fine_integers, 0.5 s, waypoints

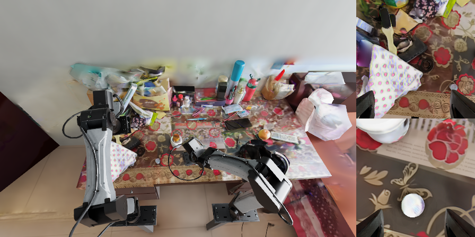R 270 -40 56, 49 16 -86, 29 -96 -1, 58. L 281 282 312, 48 7 -87, 15 -99 0, 71. Camera -125 56 887, 62 -4 -78, -3 -100 2
27039,-3977,5624,-29144,-4207,-8014,5770,28082,28196,31180,-29952,-2286,-7808,7107

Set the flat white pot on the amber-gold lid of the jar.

27791,-3563,1786,-29519,-4216,-7667,5752,28089,28196,31203,-29949,-2286,-7817,7110
